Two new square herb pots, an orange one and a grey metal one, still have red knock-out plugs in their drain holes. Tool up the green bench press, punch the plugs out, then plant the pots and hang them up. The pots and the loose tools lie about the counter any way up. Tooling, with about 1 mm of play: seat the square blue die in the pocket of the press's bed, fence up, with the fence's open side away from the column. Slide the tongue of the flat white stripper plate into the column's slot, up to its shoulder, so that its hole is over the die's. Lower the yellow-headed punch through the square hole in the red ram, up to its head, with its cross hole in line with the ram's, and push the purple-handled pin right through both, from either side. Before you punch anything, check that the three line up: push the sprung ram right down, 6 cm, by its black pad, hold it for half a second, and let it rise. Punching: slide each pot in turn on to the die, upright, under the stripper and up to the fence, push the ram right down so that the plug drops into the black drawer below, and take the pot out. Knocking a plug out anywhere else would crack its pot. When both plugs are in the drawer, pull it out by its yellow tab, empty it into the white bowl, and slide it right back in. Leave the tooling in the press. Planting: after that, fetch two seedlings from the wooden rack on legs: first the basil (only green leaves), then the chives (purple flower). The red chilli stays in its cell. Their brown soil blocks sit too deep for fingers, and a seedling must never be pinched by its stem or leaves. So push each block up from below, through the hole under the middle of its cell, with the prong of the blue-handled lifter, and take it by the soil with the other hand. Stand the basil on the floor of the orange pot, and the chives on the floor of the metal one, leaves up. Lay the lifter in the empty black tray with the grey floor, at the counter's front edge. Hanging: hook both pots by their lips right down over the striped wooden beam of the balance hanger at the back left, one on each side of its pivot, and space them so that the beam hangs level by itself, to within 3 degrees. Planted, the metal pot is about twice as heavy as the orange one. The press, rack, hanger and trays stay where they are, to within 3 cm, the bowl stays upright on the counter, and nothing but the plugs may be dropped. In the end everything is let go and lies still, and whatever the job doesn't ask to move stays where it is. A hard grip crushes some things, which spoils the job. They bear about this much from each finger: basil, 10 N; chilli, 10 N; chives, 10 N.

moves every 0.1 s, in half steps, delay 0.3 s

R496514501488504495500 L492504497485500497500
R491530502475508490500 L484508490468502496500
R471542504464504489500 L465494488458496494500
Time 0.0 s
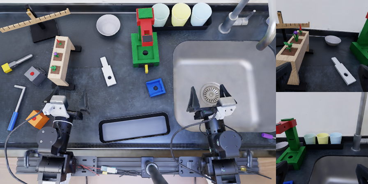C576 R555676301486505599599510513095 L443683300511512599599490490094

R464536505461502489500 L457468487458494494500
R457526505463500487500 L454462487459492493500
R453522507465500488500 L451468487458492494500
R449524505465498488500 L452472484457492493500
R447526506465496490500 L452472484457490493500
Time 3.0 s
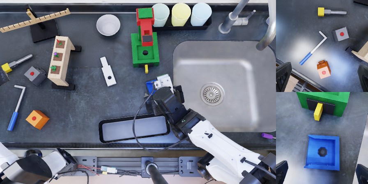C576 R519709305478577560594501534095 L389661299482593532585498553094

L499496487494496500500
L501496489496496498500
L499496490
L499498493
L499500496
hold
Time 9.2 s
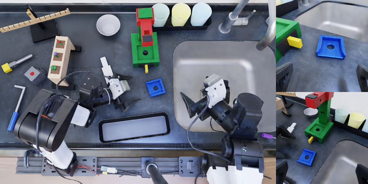C576 R543671301452549573584500555095 L498712308590530532535495406090

L526484491515510493500
L529488491512510495500
L528492492510508496500
L526490493509506495500
L524494495507506496500
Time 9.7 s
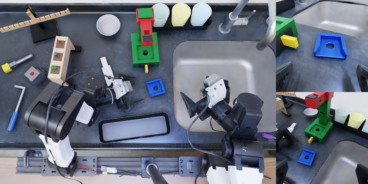C576 R543671301452549573584499555095 L501714308591529530533497405090

L519492494507506496500
L516486494509506495500
L512486492509504495500
L512488490509506495500
L512486490509506495500
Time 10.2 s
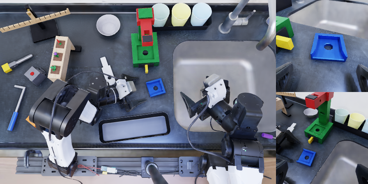C576 R543671301452549573584499555095 L503715309591529530532497405090

L512484490509506495500
L511484491509506495500
L506490492506504498500
L502494493
L501500492
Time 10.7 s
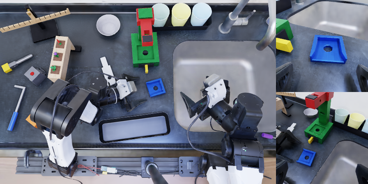C576 R543671301452549573584499555095 L504714309591528529531498405090

L499500493
L499502493
L499502493
L500500494
hold
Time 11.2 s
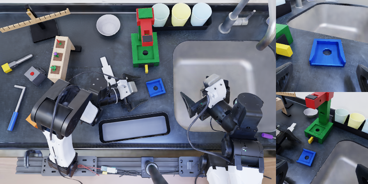C576 R543671301452549573584499555095 L505713309592526529530500405090

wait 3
L511496506503500497500
L523494514506496495500
L533498516505498496500
L537504524503496497500
L533506532502492499500
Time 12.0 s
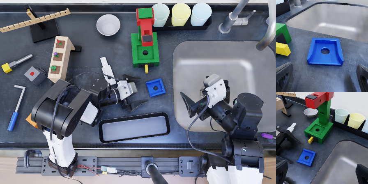C576 R543671301452549573584499555095 L505713308592526528529500404090

L532510533500490500500
L526512530500490500500
L523512530500492500500
L514508528500490500500
L508506528500490500500
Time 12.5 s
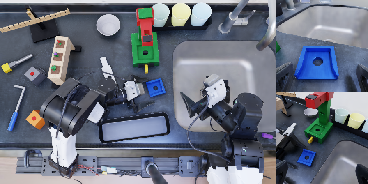C576 R543671301452549573584499555095 L513714307594525525525500403090

L501504526500490500500
L501504526500490500500
L501504526500490500500
L501504526500490500500
L500504521502492499500
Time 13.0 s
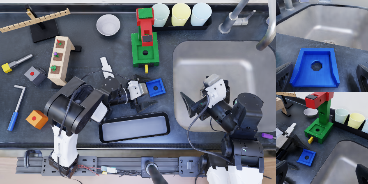C576 R543671301452549573584499555095 L515714307594525524525500403090

L498502513502494499500
L498500507502496499460
L500496506503498500460
L500496503503500500460
L500498500501500502460
